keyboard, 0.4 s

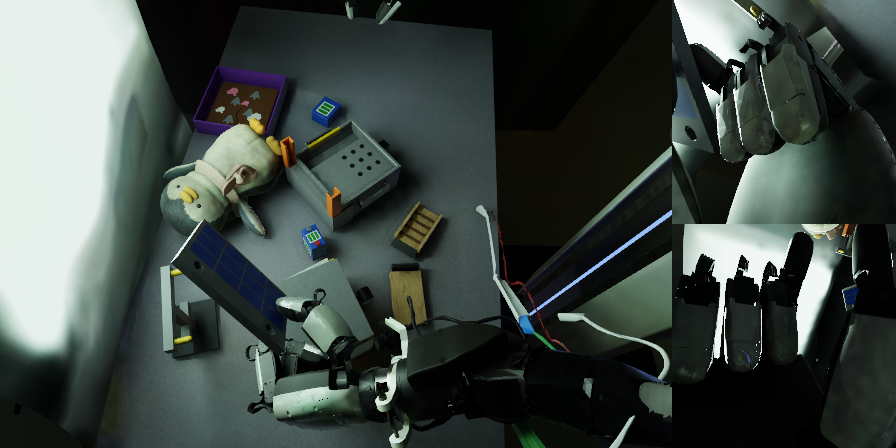R 56 510 680, -9 63 -77, 96 26 9, 35, tips 41 102 69, 45 43 74, 24 75 5, 38 73 -10, 51 70 -25. L -66 481 134, -70 -22 68, -68 50 -54, 9, tips 35 -86 72, 37 -51 74, 22 -73 12, 37 -72 -1, 51 -71 -14. Camera 678, 0 89 46, 100 0 0

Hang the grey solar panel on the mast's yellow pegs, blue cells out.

R> z6 L> a26 f18 s13 k13 e9 j4 x9
